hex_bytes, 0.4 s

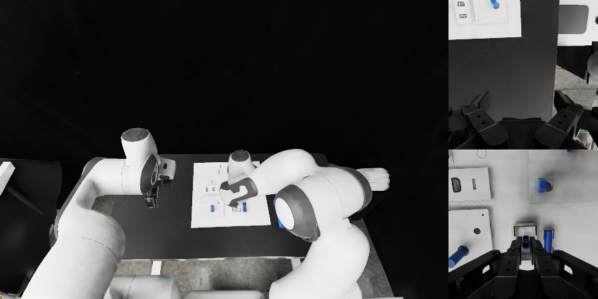R 81 1015 562, 2 100 1, 100 -2 1, 11. L -234 786 438, -1 100 -2, 1 -2 -100, 85. Camera 1093, 2 76 65, 100 -2 0

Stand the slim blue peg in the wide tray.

7FA7FF8128107F87FBFFF800800800800800800003
